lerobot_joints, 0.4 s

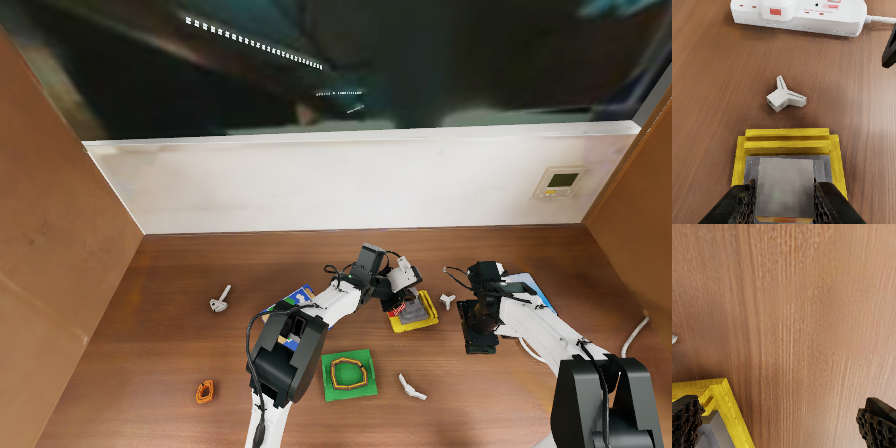R joints 1 94 63 -49 0 91, 319 -242 87, 17 0 -99, -99 0 -17, 74. L joints -31 122 85 -7 37 35, 421 -107 118, 20 -81 -55, -98 -20 -6, 23. Camera -49 68 882, 69 2 -72, 0 -100 -3
{"right_j1.pos": 0.7, "right_j2.pos": 93.6, "right_j3.pos": 63.0, "right_j4.pos": -49.3, "right_j5.pos": 0.1, "right_j6.pos": 91.5, "right_grip.pos": 84, "left_j1.pos": -30.6, "left_j2.pos": 122.2, "left_j3.pos": 85.4, "left_j4.pos": -7.3, "left_j5.pos": 37.1, "left_j6.pos": 34.6, "left_grip.pos": 27}

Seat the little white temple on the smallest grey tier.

{"right_j1.pos": 0.7, "right_j2.pos": 93.6, "right_j3.pos": 63.0, "right_j4.pos": -49.3, "right_j5.pos": 0.1, "right_j6.pos": 91.5, "right_grip.pos": 84, "left_j1.pos": -31.1, "left_j2.pos": 125.1, "left_j3.pos": 83.6, "left_j4.pos": -0.8, "left_j5.pos": 40.8, "left_j6.pos": 28.8, "left_grip.pos": 14}
